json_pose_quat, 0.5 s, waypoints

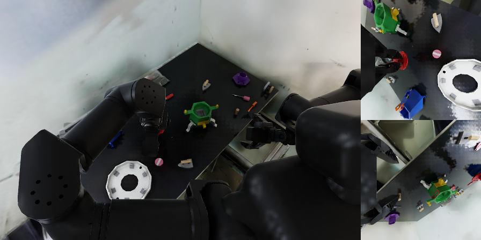R 348 -30 27, 61 33 -72, 79 -23 57, 94. L 395 327 101, 37 1 -93, 28 95 12, 8. Camera -29 326 767, 54 -12 -83, -21 -98 1
{"right": {"position": [0.348, -0.030, 0.027], "rotation": [0.087, 0.694, 0.614, 0.365], "gripper": 0.094}, "left": {"position": [0.395, 0.327, 0.101], "rotation": [0.187, 0.148, 0.970, 0.033], "gripper": 0.008}}

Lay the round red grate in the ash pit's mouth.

{"left": {"position": [0.450, 0.303, 0.155], "rotation": [0.116, 0.419, 0.900, 0.018], "gripper": 0.000}}
